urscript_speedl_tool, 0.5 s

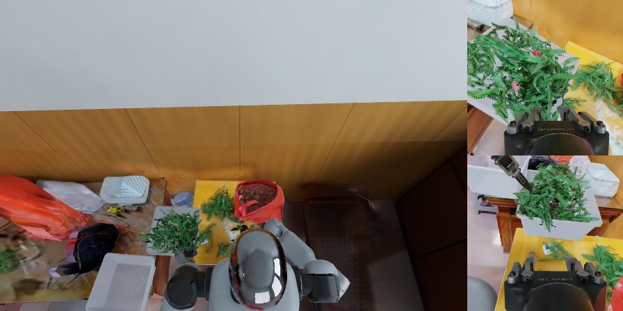R -52 1469 434, -77 63 8, 0 -13 99, 51. L -288 1460 373, -13 74 66, 91 -18 38, 31. Camera 1658, -2 83 56, 100 3 0

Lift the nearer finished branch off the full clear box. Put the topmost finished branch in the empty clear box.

speedl(in_tool([0.088, 0.016, 0.111, 0.24, 0.01, -0.23]), a=5) # right
rq_move(177) # right
speedl(in_tool([0.001, 0.000, 0.000, 0.00, 0.00, -0.01]), a=5) # left
rq_move(180) # left
